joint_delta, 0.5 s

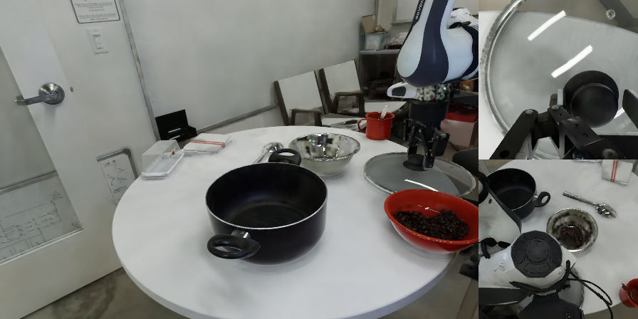R joints -27 32 -2 -144 15 176 -88, 365 -224 45, 0 1 -100, -71 71 1, 62. Camera 234 529 400, 66 -62 -42, -72 -69 -12

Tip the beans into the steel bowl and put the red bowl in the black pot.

R642374447471435329535499
